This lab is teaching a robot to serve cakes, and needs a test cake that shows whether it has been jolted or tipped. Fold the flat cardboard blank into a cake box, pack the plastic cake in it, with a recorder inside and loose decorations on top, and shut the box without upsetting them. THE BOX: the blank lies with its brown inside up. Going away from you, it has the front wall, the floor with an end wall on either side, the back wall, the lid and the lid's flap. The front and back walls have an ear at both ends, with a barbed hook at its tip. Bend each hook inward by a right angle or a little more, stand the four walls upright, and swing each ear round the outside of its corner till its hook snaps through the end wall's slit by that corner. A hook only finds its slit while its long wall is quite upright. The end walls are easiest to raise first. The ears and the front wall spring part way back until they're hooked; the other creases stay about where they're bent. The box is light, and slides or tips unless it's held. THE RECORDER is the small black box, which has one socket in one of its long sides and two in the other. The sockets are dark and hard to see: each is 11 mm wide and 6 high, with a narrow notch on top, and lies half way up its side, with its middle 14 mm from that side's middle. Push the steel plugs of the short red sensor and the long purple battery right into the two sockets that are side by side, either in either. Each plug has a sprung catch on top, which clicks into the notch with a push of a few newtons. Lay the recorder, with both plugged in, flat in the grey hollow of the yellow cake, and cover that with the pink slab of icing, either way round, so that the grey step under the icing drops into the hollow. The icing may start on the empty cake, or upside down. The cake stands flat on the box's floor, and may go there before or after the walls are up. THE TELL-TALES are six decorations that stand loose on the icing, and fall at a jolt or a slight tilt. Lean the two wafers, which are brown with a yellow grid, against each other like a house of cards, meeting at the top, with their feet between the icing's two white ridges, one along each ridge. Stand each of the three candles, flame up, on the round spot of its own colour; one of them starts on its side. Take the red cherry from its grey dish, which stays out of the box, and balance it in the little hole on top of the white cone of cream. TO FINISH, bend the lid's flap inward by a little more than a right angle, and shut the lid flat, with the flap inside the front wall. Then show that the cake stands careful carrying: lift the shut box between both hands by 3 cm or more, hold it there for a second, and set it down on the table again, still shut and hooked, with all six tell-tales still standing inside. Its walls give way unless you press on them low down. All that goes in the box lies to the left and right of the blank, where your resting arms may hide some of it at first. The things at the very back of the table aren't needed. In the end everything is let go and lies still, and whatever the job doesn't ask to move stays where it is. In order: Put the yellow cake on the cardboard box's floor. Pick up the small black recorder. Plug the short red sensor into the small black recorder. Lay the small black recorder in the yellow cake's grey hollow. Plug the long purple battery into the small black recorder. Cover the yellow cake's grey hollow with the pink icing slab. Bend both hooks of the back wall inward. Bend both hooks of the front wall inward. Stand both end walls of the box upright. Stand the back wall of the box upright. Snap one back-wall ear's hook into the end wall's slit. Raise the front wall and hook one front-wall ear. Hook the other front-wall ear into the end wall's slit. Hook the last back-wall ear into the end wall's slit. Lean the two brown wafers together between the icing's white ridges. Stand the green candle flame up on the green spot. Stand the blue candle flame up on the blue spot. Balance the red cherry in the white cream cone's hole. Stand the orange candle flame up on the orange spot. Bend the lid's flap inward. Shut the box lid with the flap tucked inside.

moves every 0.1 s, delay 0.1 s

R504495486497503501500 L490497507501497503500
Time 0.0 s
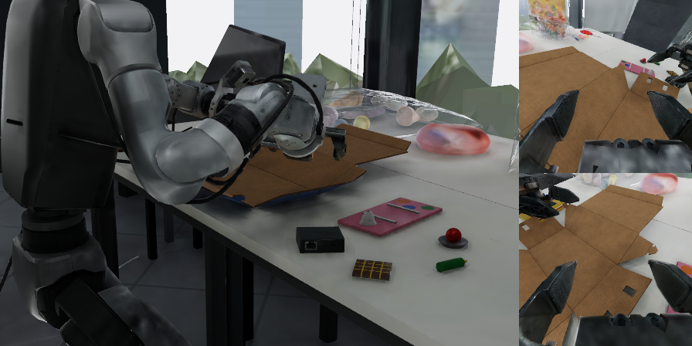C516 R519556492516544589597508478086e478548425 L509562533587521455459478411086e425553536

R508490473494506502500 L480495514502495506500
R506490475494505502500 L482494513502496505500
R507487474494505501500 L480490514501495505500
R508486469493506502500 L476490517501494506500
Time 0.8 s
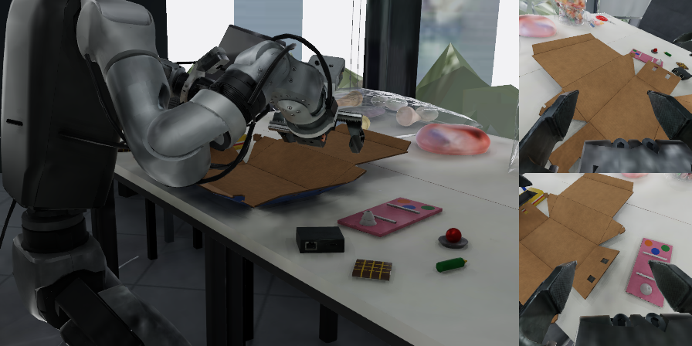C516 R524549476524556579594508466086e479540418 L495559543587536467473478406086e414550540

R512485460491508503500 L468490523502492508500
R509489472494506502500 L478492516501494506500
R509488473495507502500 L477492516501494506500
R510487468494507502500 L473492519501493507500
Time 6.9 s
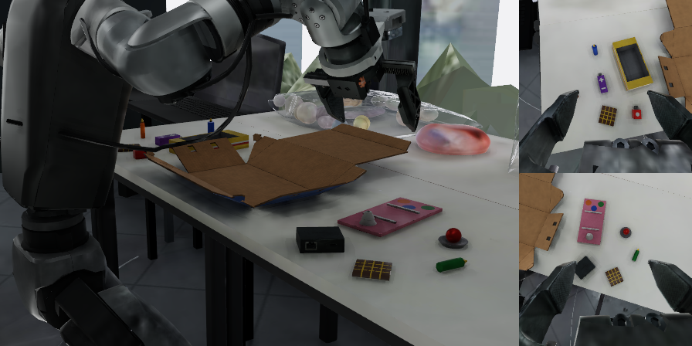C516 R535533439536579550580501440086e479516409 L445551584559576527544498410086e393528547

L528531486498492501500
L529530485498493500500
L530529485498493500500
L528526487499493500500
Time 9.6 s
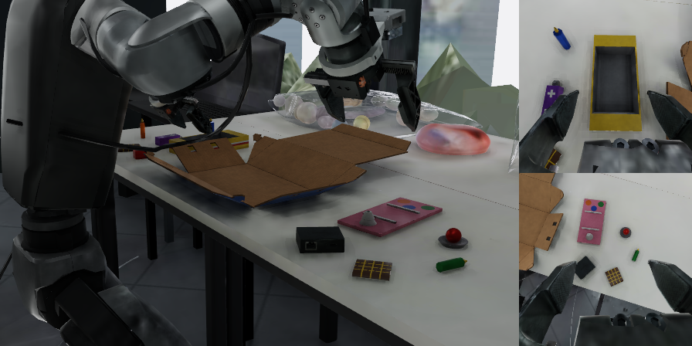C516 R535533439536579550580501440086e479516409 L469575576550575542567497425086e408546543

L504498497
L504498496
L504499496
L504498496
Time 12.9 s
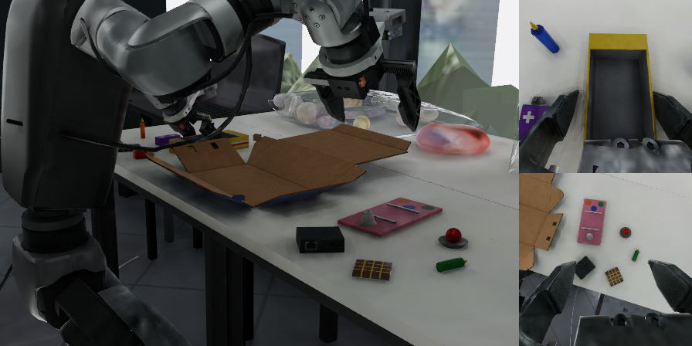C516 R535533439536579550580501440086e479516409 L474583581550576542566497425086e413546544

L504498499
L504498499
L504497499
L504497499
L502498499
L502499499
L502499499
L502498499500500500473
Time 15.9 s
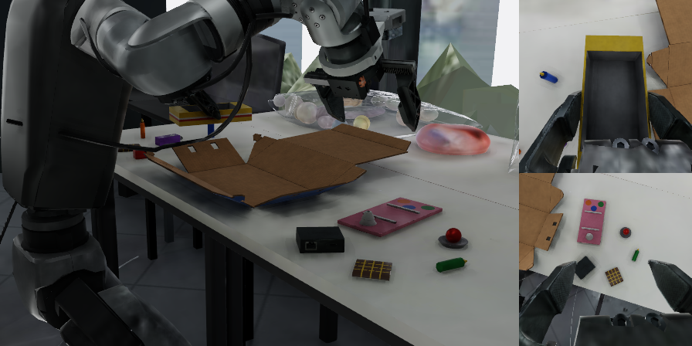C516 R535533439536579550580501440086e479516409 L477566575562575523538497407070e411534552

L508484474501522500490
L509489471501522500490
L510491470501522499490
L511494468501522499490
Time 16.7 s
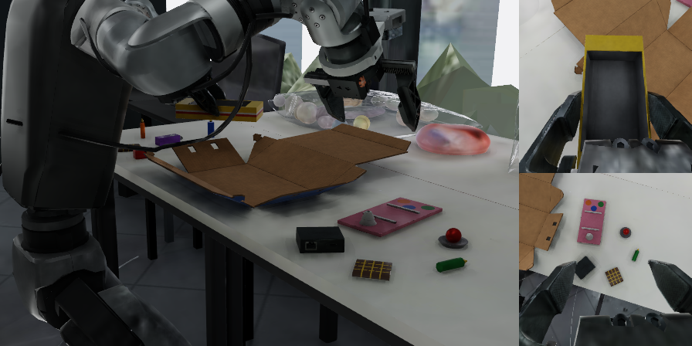C516 R535533439536579550580501440086e479516409 L484561552563576485482496402070e413527555

L514507464501522499490
L515510465501522499490
L514512466502522499490
L514515468502522499490
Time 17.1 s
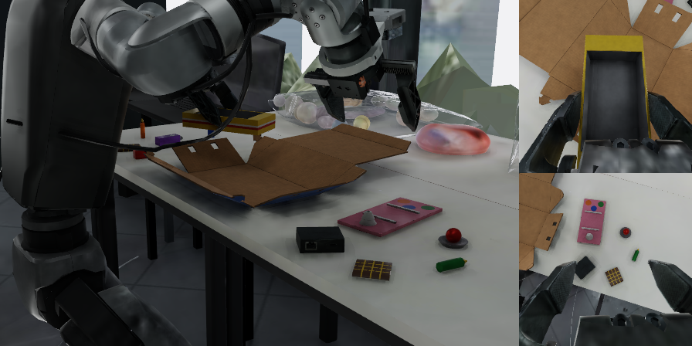C516 R535533439536579550580501440086e479516409 L488563537557576468455496411070e419528555

L514517471502521499490
L511512483501513499490
L510511487502512499490
L510510487501512499490
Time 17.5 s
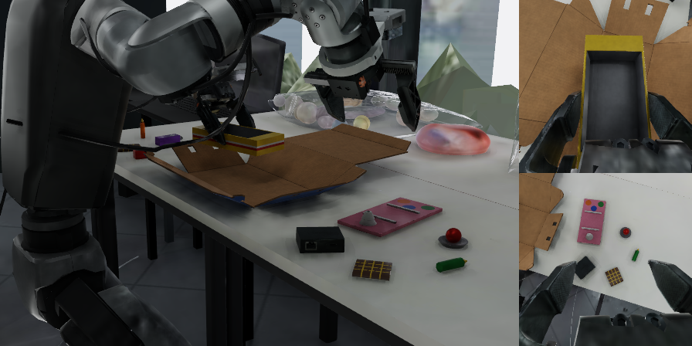C516 R535533439536579550580501440086e479516409 L492569527548576456436495423070e426530554

L512510484501514498490
L508507493501508498490
L507506495502507498490
L508505495501507498490
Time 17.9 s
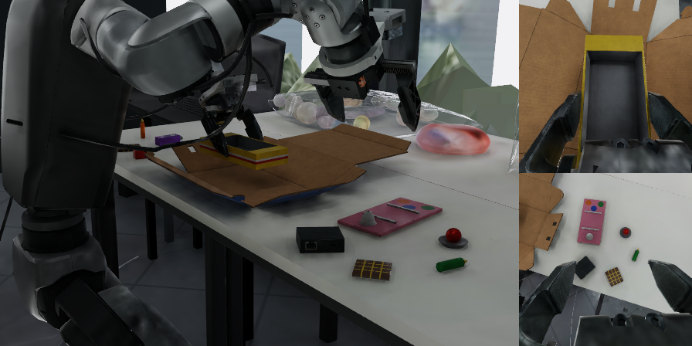C516 R535533439536579550580501440086e479516409 L494572522541576450426495433070e431531553

L508505495501507498490
L507504497501506498490
L507503497501506498490
L508502496501506498490
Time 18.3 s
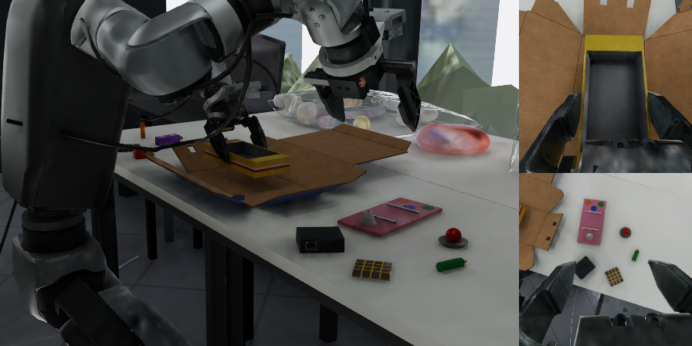C516 R535533439536579550580501440086e479516409 L495575519537576446421495439070e433532552

L507503497501505498490
L506502498502504498490
L505500500501503498490
L505497501
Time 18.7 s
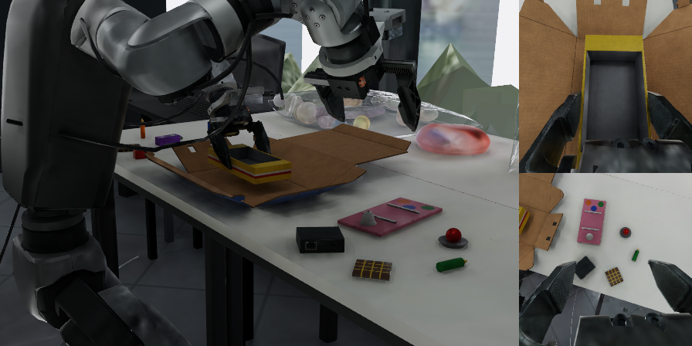C516 R535533439536579550580501440086e479516409 L496577518534576445418495443070e435532551

L504497501
L504497501
L504497500
L504497501
L504497501
L504497501
L504497501
L504497501
L504497501
L504497501
L503497501
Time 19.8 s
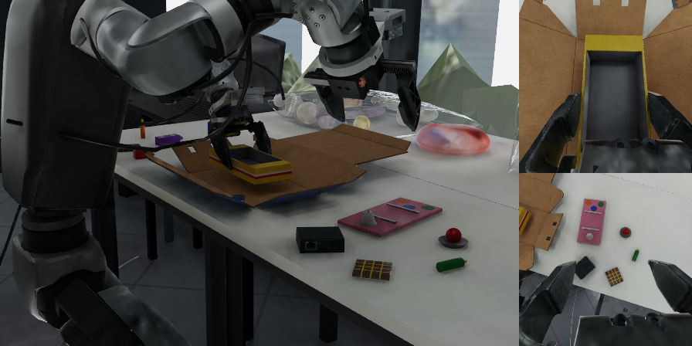C516 R535533439536579550580501440086e479516409 L497577518534576444417496444070e436532551

L502498501
L502498500
L502498500
L501498501
L501499501
hold
hold
L501499501
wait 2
L500504501
L500508501
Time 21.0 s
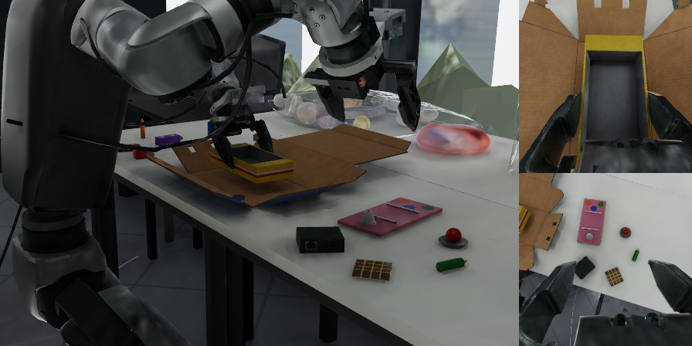C516 R535533439536579550580501440086e479516409 L497576518535576445417497444070e436532551

L499510501
L498511500
L498510500
L499511499
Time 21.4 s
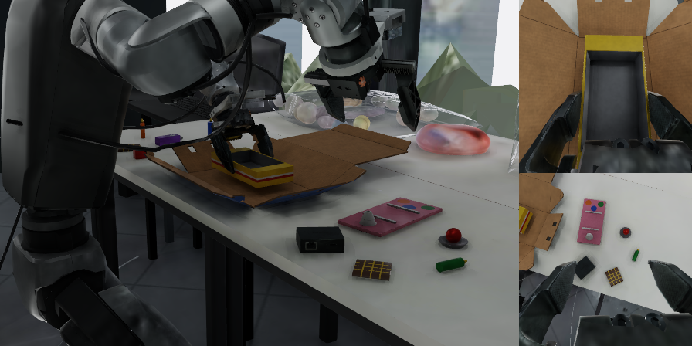C516 R535533439536579550580501440086e479516409 L498579518535575445417497444070e436533550

L499511499
L498509499
L498505500
L498503499
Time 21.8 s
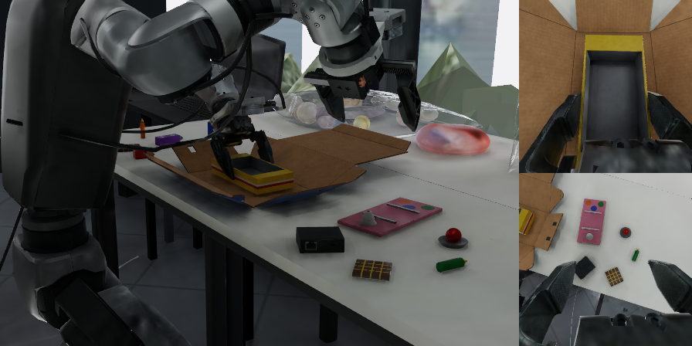C516 R535533439536579550580501440086e479516409 L498581519535575445417498444070e436535550

L498503499
L498503499
L498503499
L498503499
L498503499
L498503499
L499502499
L499502498
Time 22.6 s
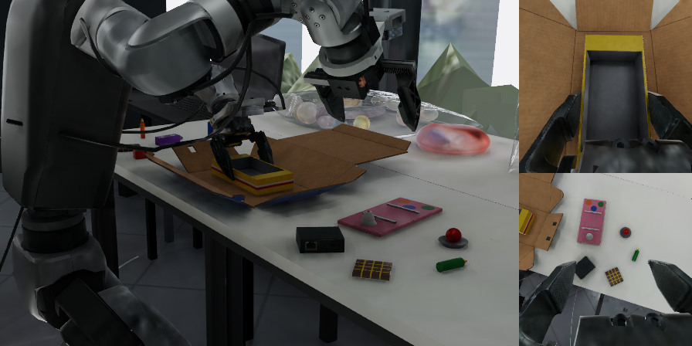C516 R535533439536579550580501440086e479516409 L498581519535575445417497444070e436535550

L499502499
L499501499
L498501499
L499501499
L499501499
L499501499
L498501499
L498501499
L499501499
L499502499
L499502500
L499502500
L499501499
L499501499
L499501499
L499501499500500501514
L498501499500500501513
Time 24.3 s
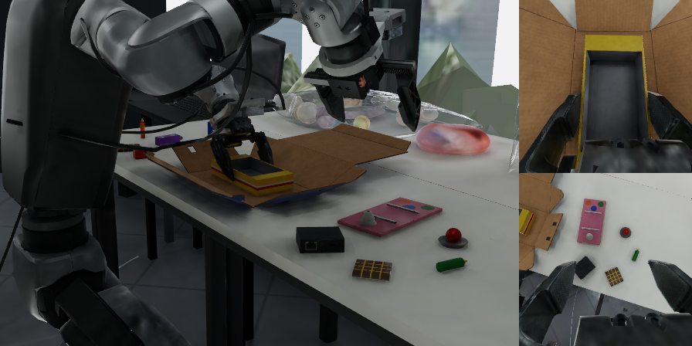C516 R535533439536579550580501440086e479516409 L498581519535576445417497444071e436535550

L498501499500500501509
L499501499
L499502500
L499502500
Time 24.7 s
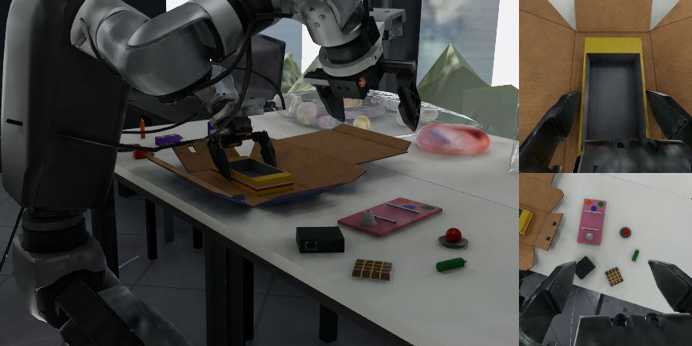C516 R535533439536579550580501440086e479516409 L498581518535575445417497444081e436535550

L499502500
L499501499
L499501499
L499501499
L498501499
L498501499
L499501499
L499502500
L499502500
L499502500
L499501500
L499501499
L498501499
L499501499
L499501499
L499502500
L499502500
L499502500
L498502500
L498501500
L499501499
L499501499
L498502500
L498502499
L499501499
L499501499
L498501499
R495511501503493499500 L494493506
R491522502506486499500 L490484512
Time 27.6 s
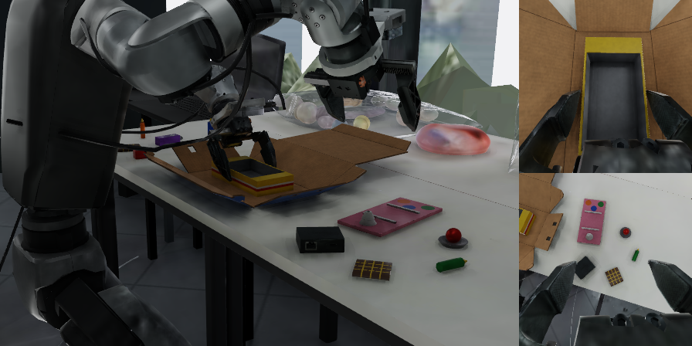C516 R535534439536579550581501441086e478517409 L497581519535576445417498444081e435534550

R488530502507481498500 L488480514497497499500
R487531502507480497500 L488480510494495496500
R486532503507479497495 L488484507490490493500
R486532503507479497495 L489486505488487490500
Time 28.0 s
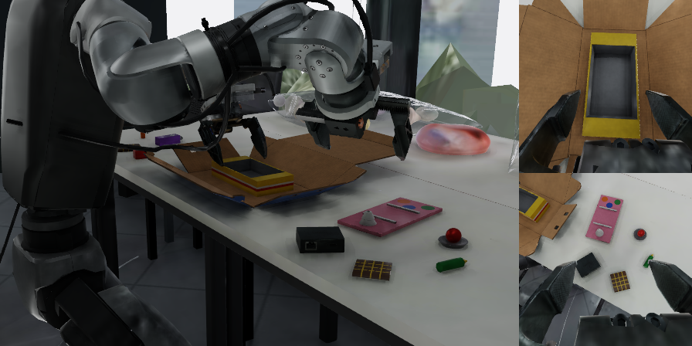C516 R531543439526572564591504458085e474524408 L493576524540574445420498440081e428532553

R486533503507479497495 L487486505488485488494
R485534503507479497500e501512504 L485484507489485487494
R485534502507479497500e506510506 L481482510490484487492
R484533503508480498500 L479481512490484486495
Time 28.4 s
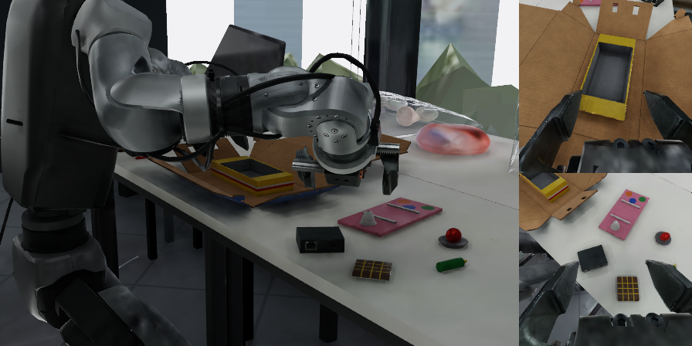C516 R527555439512566574598503481080e474530409 L487573528558561446433499426075e414533553

R485532503509480497500 L475481515492483487492
R482536501507480499500 L474480517493482487494
R485526499503486500500 L472480519495482488490
R490513495500494500500 L472480519495482489493
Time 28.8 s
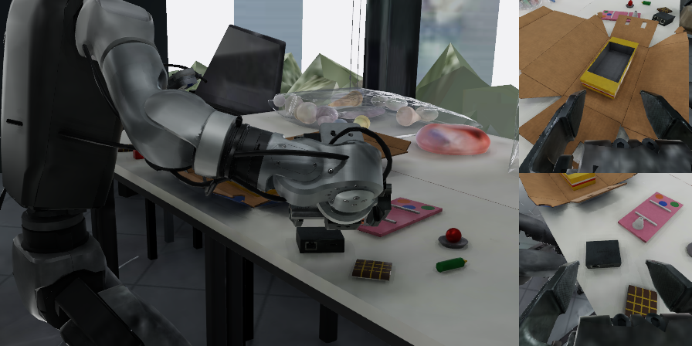C516 R523565440496558582600501505080e479535414 L477570534576549457451500413065e397528549

R494505499 L480483515497487491500
R498501500 L480485516498487492494
L475488518498485494494
Re503493498 L474492517498486496500
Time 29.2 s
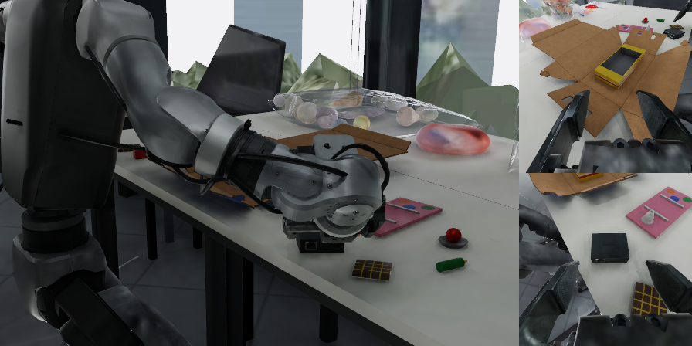C516 R521568439493558581600501508080e481534415 L467565540587541471468501405057e388520545

Re503492498 L476492519500485497493e482487485
L472495522500483498493e480490481
R498501501 L473499519499485500500
L474499519500485501493
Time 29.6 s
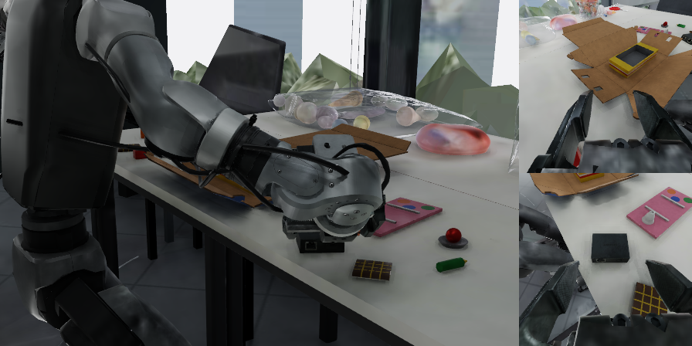C516 R521568440493558581600500509080e482532414 L457564546592538488487500401049e381514539

L469505521499482504494
L474507516498485504500
L476510516498484505500
L473514516497482507500
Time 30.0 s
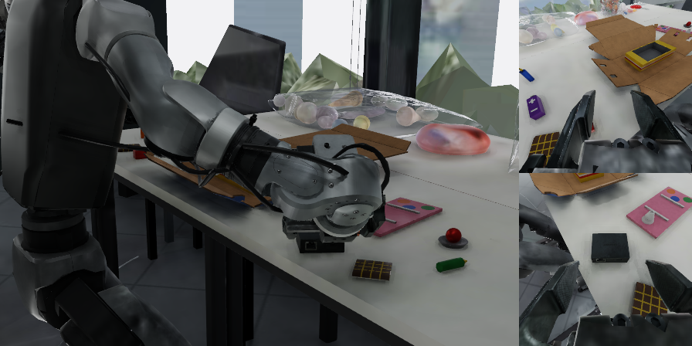C516 R521568439493558581600501508080e482532414 L449563552592539504504501400043e377511534

L475515512496485507500
Re503494500 L480517509496487508500
Re504494500 L481520508495487509500
L479522507494486510500
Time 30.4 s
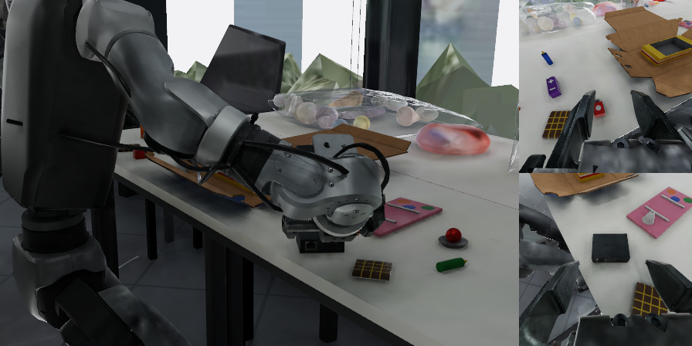C516 R521567439492558581600501509080e482531414 L443566557588543518519501402043e376511532

L483517502494490507500
L485517500494491507500
L486517500494492507500
L487518499494492507500
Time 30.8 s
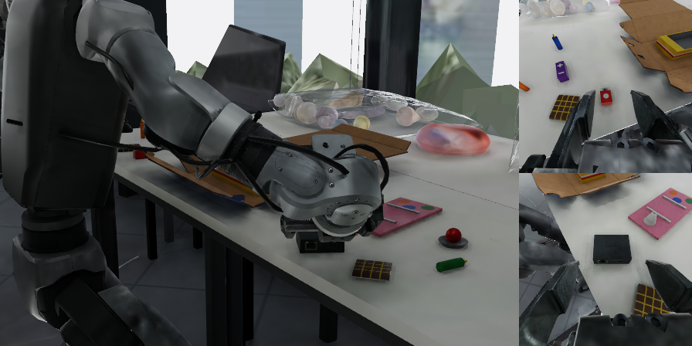C516 R521568440492557582600501509080e483530414 L440570560583549526530500404043e375511531

L488517499495493507500
L488516498495493507500
L488516498495493507500
L488516497494494507500
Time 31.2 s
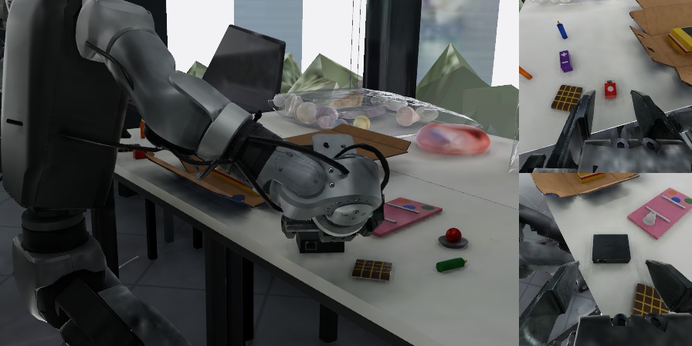C516 R521568440492557582600501509080e483530414 L438573561579553530536499407043e375511531

L490513496495496506500
Re503496500 L490511495496497505500e498501496
Re503496500 L491509495496498503500e497501495
L492508496497499503500
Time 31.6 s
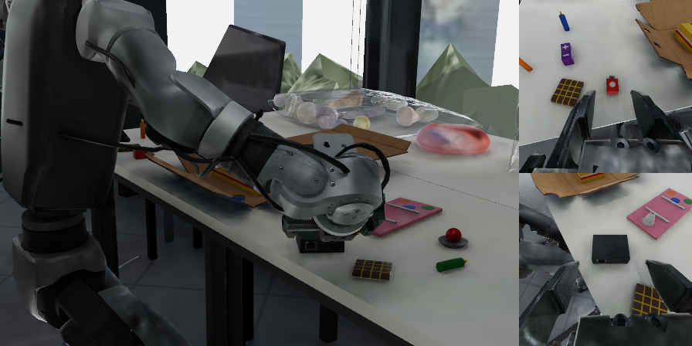C516 R521567440492557581600500509080e483530414 L437575561577555532540498408043e375512531

R498502500 L493507495497500503500
L491508496497499504500
L492508496497499504500
L492508496498499504500
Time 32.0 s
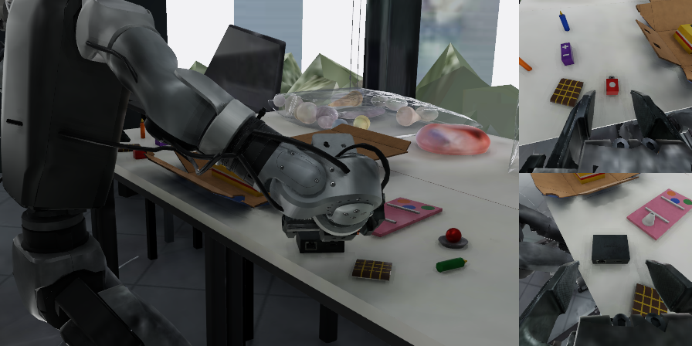C516 R521567440492557582600500509080e483529414 L437575561577555532540498408043e375512531

L492508496498499504500
L492507496497499503500
L491507495497499504500
L491508495497499504500
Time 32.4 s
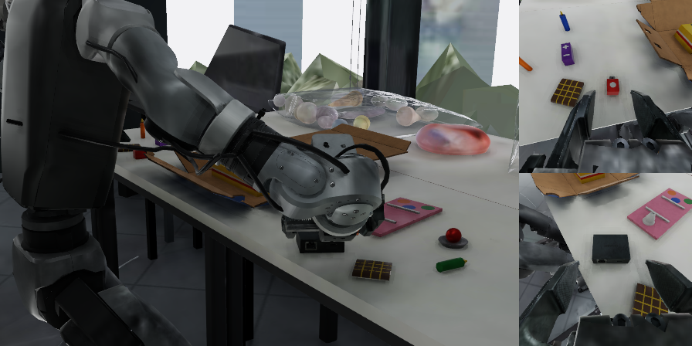C516 R521568440492557582600501509080e483529414 L437575561577555532540498408043e375512531

L492507496497499504500
L493507495497499503500
L492507495497499503500
L492507495497499503500
